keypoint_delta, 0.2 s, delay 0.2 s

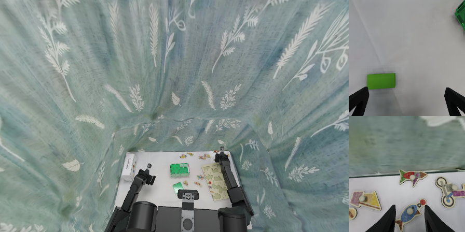R 400 1221 577, 3 71 71, 100 1 -5, 34. L -195 1195 389, 21 87 45, 91 0 -41, 91. Camera 1300, 0 76 65, 100 0 0

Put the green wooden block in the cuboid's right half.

R500500500504500500495500500 L474513487493507500478505487
